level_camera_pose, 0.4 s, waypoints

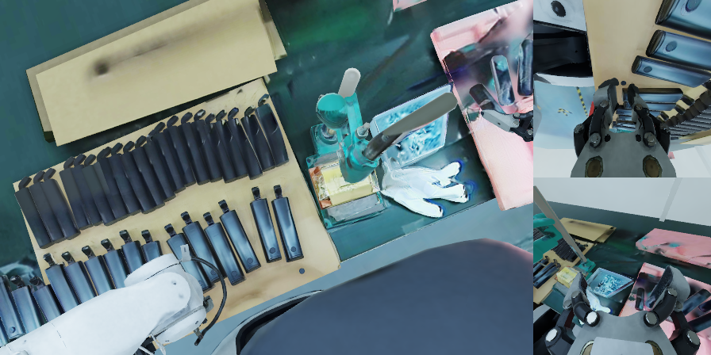R 369 826 337, -69 25 68, 71 1 71, 120. L -131 1026 13, 0 100 0, -54 0 84, 15. Camera 1056, 0 98 22, 100 0 0
R592707334431525568571501571120 L467756253500600500446500584015

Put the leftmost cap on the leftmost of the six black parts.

L467760253500600500446500584016
